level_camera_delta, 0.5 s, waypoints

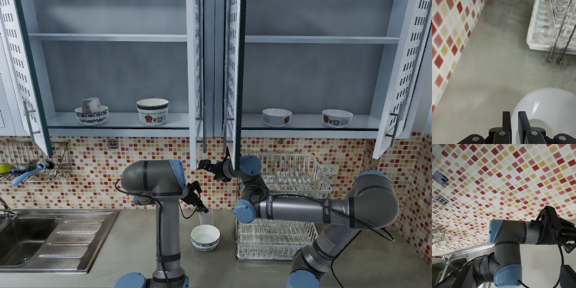R -39 605 1183, -55 45 71, 75 65 16, 87. L -53 960 1416, 66 73 18, 21 6 -98, 11. Camera 1057, 0 37 93, 100 0 0

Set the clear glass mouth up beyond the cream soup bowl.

R500500500500500500501 L500502499500500500520
